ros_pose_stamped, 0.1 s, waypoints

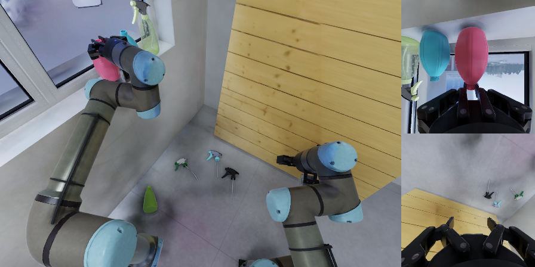R 374 -359 420, 46 1 -89, 0 100 1, 88. L 485 392 780, 54 84 -10, -84 54 -2, 23. Camera -95 -70 1099, 62 11 -77, 19 -98 1
right_pose: {position: {x: 0.3738, y: -0.3593, z: 0.4204}, orientation: {x: -0.001, y: 0.971, z: 0.003, w: 0.238}}
right_gripper: {position: 0.0876}
left_pose: {position: {x: 0.4847, y: 0.3921, z: 0.7799}, orientation: {x: -0.361, y: 0.648, z: 0.316, w: 0.592}}
left_gripper: {position: 0.0231}

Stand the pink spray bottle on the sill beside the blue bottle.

left_pose: {position: {x: 0.4846, y: 0.3923, z: 0.7763}, orientation: {x: -0.361, y: 0.648, z: 0.316, w: 0.592}}
left_gripper: {position: 0.0002}
